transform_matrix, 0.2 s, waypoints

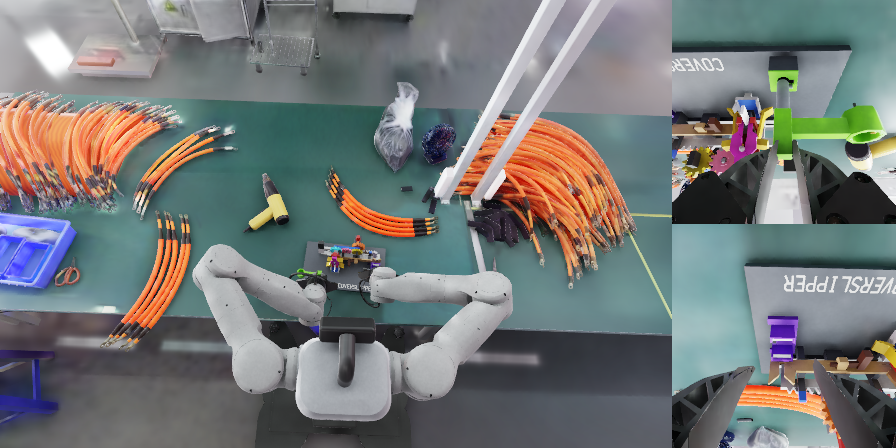R 400 -134 103, 51 -3 -86, 6 100 -1, 58. L 378 88 120, 70 -4 -71, 6 100 1, 16. Camera -104 26 1395, 48 0 -88, 3 -100 1
right matrix: -0.861 0.055 0.506 0.400 0.045 0.998 -0.033 -0.134 -0.507 -0.006 -0.862 0.103; gripper: 0.058
left matrix: -0.711 0.061 0.701 0.378 0.050 0.998 -0.037 0.088 -0.702 0.009 -0.712 0.120; gripper: 0.016

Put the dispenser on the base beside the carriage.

right matrix: -0.861 0.055 0.506 0.400 0.044 0.998 -0.033 -0.133 -0.507 -0.006 -0.862 0.103; gripper: 0.059
left matrix: -0.710 0.061 0.702 0.379 0.051 0.998 -0.035 0.090 -0.703 0.011 -0.711 0.117; gripper: 0.000
